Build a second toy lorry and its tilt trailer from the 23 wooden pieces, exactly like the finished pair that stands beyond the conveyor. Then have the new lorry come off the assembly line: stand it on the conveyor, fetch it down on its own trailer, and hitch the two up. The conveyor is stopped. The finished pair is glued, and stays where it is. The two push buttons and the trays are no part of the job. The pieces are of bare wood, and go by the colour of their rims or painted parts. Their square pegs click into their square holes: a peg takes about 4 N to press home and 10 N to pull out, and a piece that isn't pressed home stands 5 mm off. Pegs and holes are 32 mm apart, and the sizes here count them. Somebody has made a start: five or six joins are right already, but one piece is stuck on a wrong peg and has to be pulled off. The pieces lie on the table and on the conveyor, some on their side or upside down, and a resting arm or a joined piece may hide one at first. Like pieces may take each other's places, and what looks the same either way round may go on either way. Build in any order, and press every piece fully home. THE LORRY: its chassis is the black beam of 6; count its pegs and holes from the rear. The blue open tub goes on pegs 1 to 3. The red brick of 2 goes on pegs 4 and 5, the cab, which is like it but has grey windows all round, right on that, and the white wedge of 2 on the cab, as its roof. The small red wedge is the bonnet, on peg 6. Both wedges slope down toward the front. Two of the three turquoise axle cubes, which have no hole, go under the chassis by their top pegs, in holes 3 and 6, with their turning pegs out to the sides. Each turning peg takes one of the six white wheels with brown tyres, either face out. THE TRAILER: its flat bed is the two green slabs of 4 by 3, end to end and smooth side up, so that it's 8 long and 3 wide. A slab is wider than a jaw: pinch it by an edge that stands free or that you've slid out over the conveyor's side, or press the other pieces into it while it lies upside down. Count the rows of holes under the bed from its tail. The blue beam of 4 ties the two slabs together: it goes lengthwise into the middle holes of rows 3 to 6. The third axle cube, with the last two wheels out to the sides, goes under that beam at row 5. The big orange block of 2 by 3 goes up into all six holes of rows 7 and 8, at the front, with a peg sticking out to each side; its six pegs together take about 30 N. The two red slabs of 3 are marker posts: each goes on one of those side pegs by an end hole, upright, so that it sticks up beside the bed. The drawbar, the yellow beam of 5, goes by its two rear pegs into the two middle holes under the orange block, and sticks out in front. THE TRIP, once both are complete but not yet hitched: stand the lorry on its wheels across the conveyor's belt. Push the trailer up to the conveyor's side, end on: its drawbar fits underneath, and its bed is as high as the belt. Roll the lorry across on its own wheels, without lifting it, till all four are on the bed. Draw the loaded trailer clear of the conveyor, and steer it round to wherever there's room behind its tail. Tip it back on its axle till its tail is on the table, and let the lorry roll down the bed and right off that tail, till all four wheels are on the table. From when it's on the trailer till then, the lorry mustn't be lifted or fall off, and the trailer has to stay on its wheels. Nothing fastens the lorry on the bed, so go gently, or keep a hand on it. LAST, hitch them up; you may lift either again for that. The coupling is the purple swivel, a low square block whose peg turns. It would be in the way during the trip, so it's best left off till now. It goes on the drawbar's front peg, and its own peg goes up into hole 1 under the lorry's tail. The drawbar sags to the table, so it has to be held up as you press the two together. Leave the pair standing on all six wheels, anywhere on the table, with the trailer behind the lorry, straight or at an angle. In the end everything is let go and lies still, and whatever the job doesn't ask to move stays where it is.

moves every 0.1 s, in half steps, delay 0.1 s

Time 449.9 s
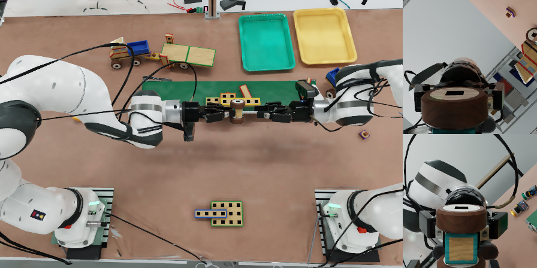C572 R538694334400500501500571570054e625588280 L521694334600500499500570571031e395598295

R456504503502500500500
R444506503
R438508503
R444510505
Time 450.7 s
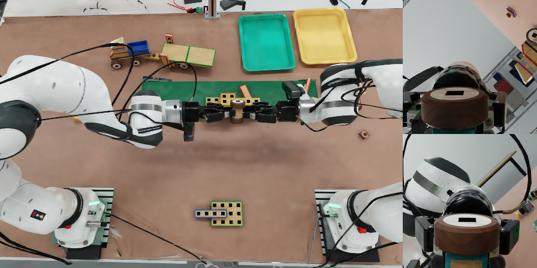C572 R526693333400500500500570571054e622589280 L521694334600500499500571571031e395598295

R486512510
R490512510
R492512508
R494512508
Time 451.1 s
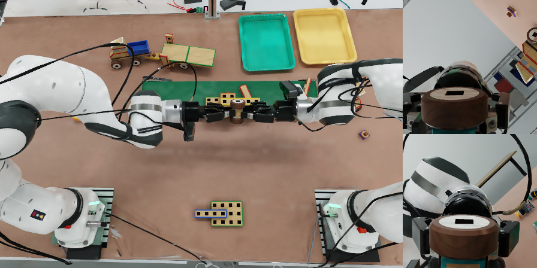C572 R524693334400500500500570571054e621589281 L521694334600500499501571571031e395598295

R494512506
R494512506
R494510506
R496508504
R498504504
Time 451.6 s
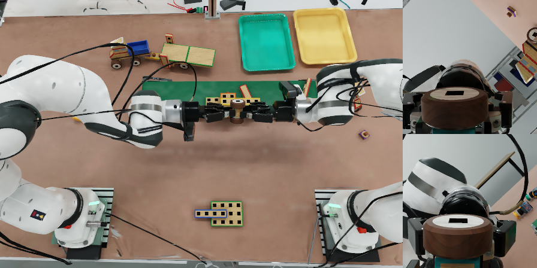C572 R524694334400500500500571570054e620590282 L521694334600500499501571571031e395598295

hold
hold
R502496498
R502496498
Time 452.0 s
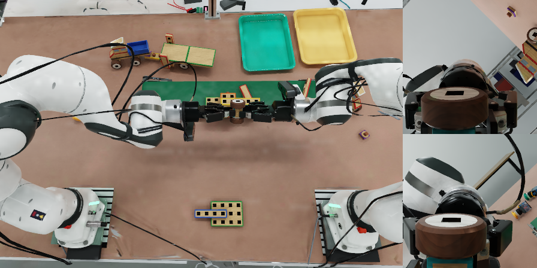C572 R523695335400500500501571571054e620590283 L521694334600500499501571571031e395598295

R502496498
R502496498
R502496498
R502496498
R502496498
R502496498500500502460
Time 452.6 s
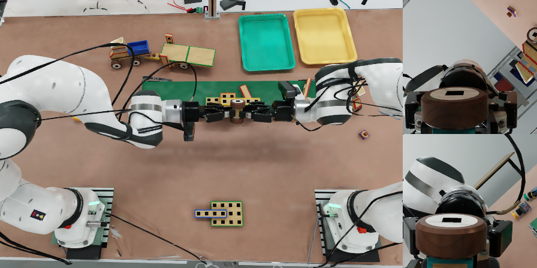C572 R523695335400500500500570571054e620590283 L521694334600500499501571571031e395598295

R502496498500500502460
R502498498500500502460
R502500498500500502465
R502500498500500500469
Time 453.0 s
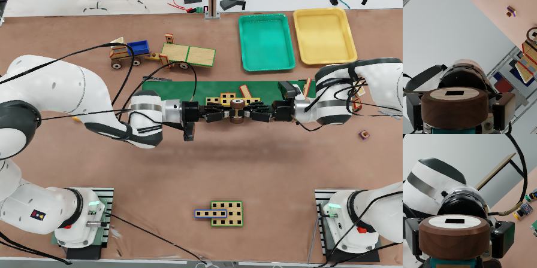C572 R523694335400500500500570571031e620590283 L521694334600500499501571571031e395598295

R502500498500500500469
R502500498500500500469
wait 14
L500500500500502500514
L500500500500502500513
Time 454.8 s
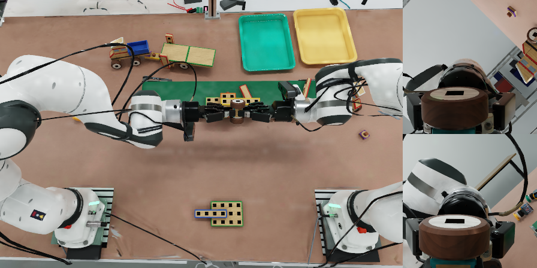C572 R523694335400499500500570571031e620590283 L521694334600500499501571571031e395598295

L500500500500502500513
L500500500500502500506
R500496504
R498494506 L502502496
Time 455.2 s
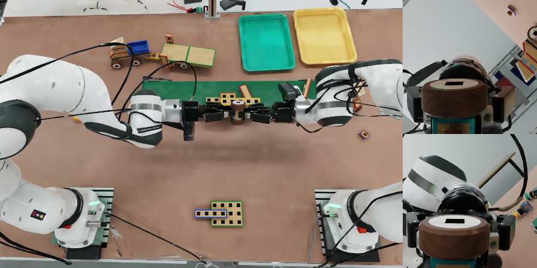C572 R524695334400500500500571571031e620590283 L521693334600499499501571571043e395598295

R498494506 L502502498
R498494506
R498494506
R498494506
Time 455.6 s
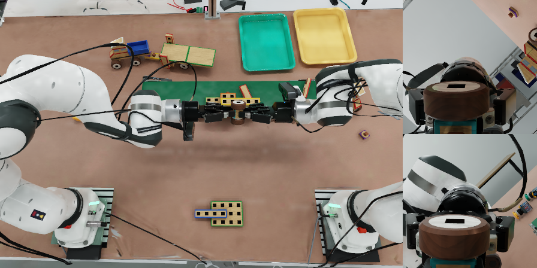C572 R524695334400500501500570571031e620590283 L521694334600500498501571571043e395598295

R498496504
hold
hold
hold
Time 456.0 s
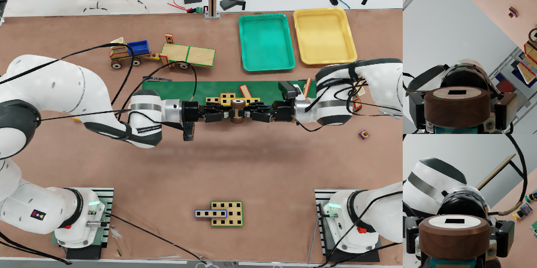C572 R523695335400499501500570571031e620590283 L521694334600499498502571571043e395598295

L500502500
L492502500
L484502500
R500496498 L466502502
R500492498 L446502501
R498464492502496498490 L430502499
R496438486506492498490 L422498493
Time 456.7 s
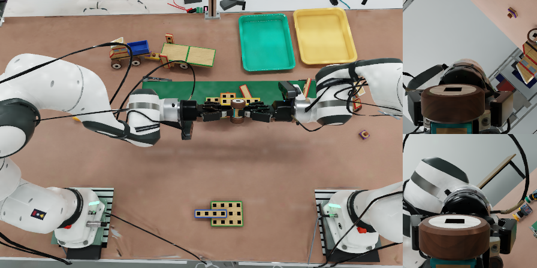C572 R523694335400499501500570572031e620590282 L518694335600499498502571571043e394598296

R490400464518482492490 L428494489
R485372446528472486490 L440490487
R475364422540460479490 L458488485
R467366404550452475490 L470486486
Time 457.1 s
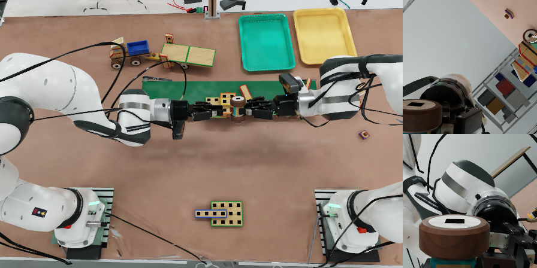C572 R522682331400502490494563577031e625587272 L511695336600499498502571570043e391597295

R461392391558446473490 L480488486
R460420387560444473490 L482490488
R457452389562442473490 L482490488
R455474393560442473490 L482490488
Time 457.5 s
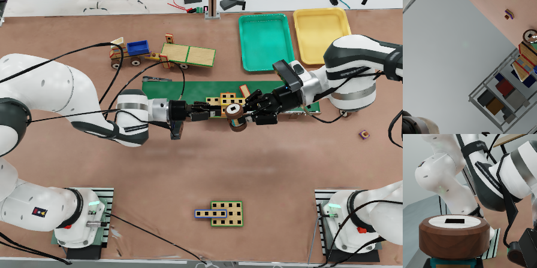C572 R518664315408521466476540589031e633584253 L510695335600499498502571571043e391596294

R455492397560442473490 L484492490
R453500399560440473490 L488492494
R453508401560440475490 L494494498
R451514401560440475490
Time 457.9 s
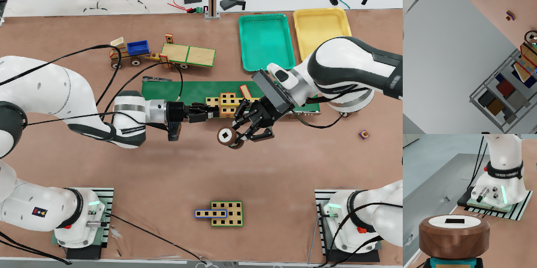C572 R513662299427547451452516586031e635585247 L508694334600500498502571571043e390595292

R451524399560440475490 L502500504
R451532397560440475490 L502502506
R449546397560438475490 L504504506
R447558399558438475490 L504504504
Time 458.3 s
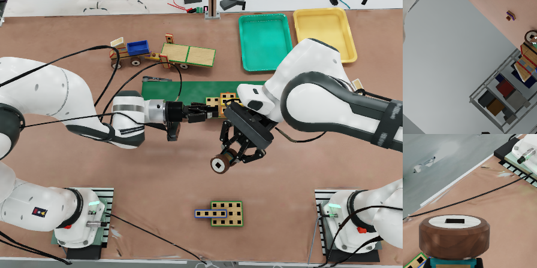C572 R509666283452573452428498570031e633585245 L507693334600500498502570571043e390594291

R445580399556438475490 L504504504
R439596399552436475490 L504504504
R437622401548438475490 L504504504
R435638403544440477490 L504504504
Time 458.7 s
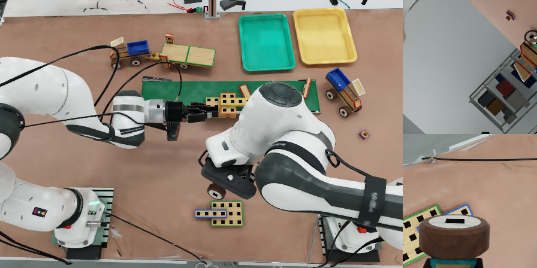C572 R505676269477593471410490542031e629585245 L507693334600500498501570571043e390594291

R437658409538446479490 L504502504
R441670413532450480490 L504504504
R447682425522460482490 L504504504
R451690431514466484490 L504504504
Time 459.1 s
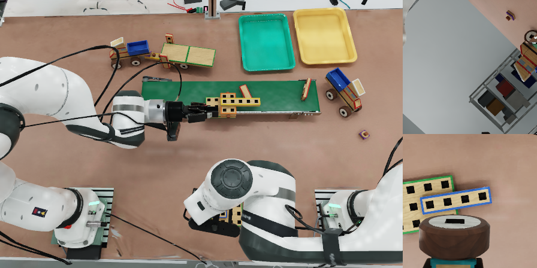C572 R500700257494600497401494512031e614587255 L507693334600500498501570571043e390594291

R459682445504476488490 L504502504
R465672454498482490490 L504502504
R470636466496488494490e389562571 L504500504
R474602474496492496490e415552553 L504500504
